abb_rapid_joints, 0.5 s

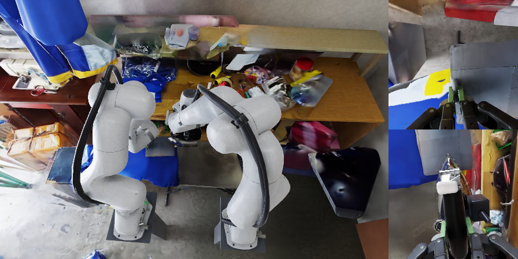R joints 40 17 -4 -134 13 153 -70, 427 41 61, -1 9 -100, 99 10 0, 32. L joints -12 35 5 -144 -60 177 45, 395 302 -93, 0 0 -100, 14 -99 0, 9. Camera -190 -46 1113, 52 3 -86, 7 -100 0
T_ROB_R: MoveAbsJ [40.0,16.9,-4.2,-133.9,12.6,152.8,-70.0], vmax, fine, tool0;
T_ROB_R: g_MoveTo 31.7;
T_ROB_L: MoveAbsJ [-11.6,34.7,5.0,-143.6,-59.6,176.6,45.1], vmax, fine, tool0;
T_ROB_L: g_MoveTo 8.9;

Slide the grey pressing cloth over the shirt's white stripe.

T_ROB_R: g_MoveTo 0.0;
T_ROB_L: MoveAbsJ [-12.1,30.3,8.6,-147.1,-57.7,174.8,45.4], vmax, fine, tool0;
T_ROB_L: g_MoveTo 0.1;
